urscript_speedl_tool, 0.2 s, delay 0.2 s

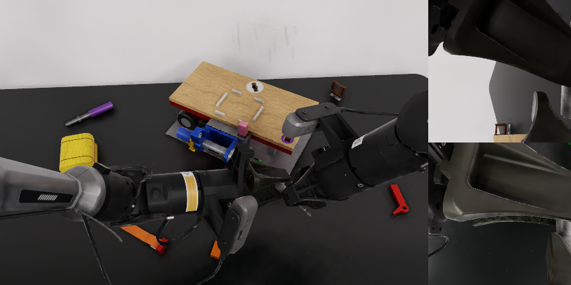R 101 450 259, -48 86 17, 79 35 50, 11. L 79 457 281, 92 29 26, -22 94 -28, 29. Camera 567, -2 78 62, 100 3 0

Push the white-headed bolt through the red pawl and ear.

speedl(in_tool([0.000, 0.000, 0.000, 0.00, 0.00, 0.00]), a=5) # right
rq_move(255) # right
speedl(in_tool([0.000, 0.000, 0.000, 0.00, 0.00, 0.00]), a=5) # left
rq_move(192) # left
